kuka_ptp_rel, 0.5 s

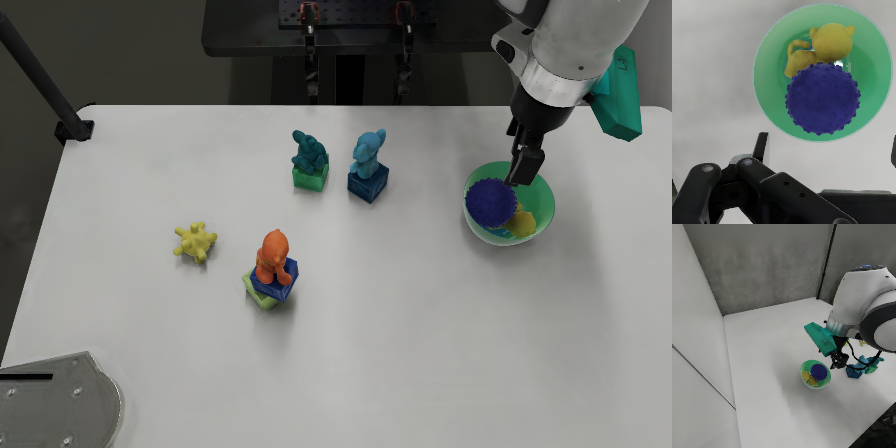R joints 12 26 8 -125 -7 150 129, 519 199 185, -1 0 -100, 98 -22 0, 88. Camera 956 -73 836, -46 1 -89, 2 100 0

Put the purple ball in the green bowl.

END
